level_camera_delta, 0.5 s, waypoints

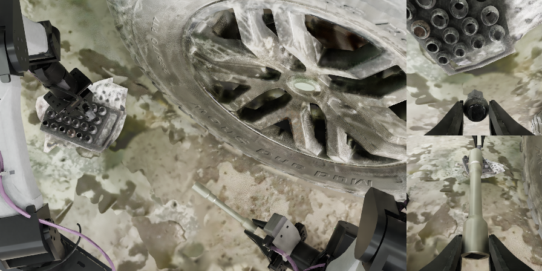R 101 917 151, -76 33 56, 59 -1 81, 21. L -283 1003 452, 26 96 -12, 70 -10 71, 20. Camera 1138, 0 93 36, 100 0 0

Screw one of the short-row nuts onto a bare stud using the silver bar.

R408487541481491515479 L571394382515551396480
